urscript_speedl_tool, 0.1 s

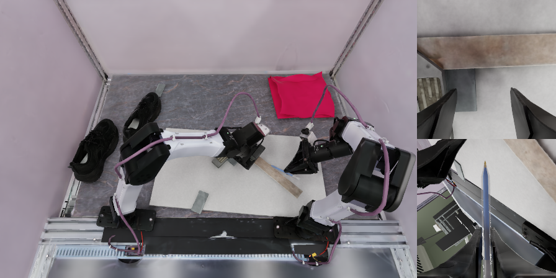R 253 735 296, -77 64 2, 61 75 -26, 9. L 115 802 376, 40 84 36, 70 -3 -71, 60. Camera 851, -2 87 50, 100 3 0

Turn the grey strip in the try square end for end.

speedl(in_tool([0.000, 0.000, 0.000, 0.00, 0.00, 0.00]), a=5) # right
rq_move(255) # right
speedl(in_tool([0.000, 0.000, 0.000, 0.03, 0.01, -0.02]), a=5) # left
rq_move(65) # left
